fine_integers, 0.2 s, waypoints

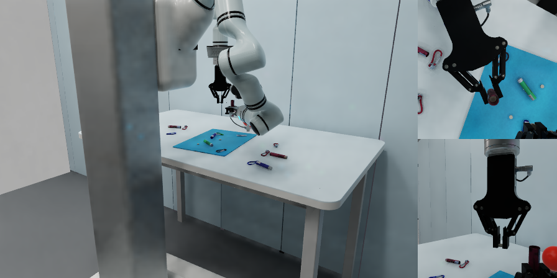R 257 -105 158, 66 75 -7, 75 -66 -1, 12. L 276 -35 179, -1 0 -100, -47 88 0, 8. Camera -765 -737 390, 78 57 -28, 59 -81 -1
25748,-10460,15806,-17822,-7997,-16630,1213,27572,-3476,17875,7562,-30444,-58,816

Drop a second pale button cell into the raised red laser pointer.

25738,-10464,15787,-17819,-8012,-16627,0,28775,-7848,20352,7474,-30483,-4,0
